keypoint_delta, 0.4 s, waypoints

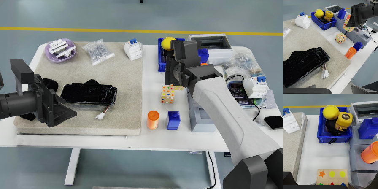R 134 537 434, 3 67 74, 100 1 -4, 51. L -225 469 271, 71 48 52, 68 -24 -69, 74. Camera 687, 0 82 57, 100 0 0

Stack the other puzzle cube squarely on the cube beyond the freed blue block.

R476534514553496502470496501 L500500500503499497497501503
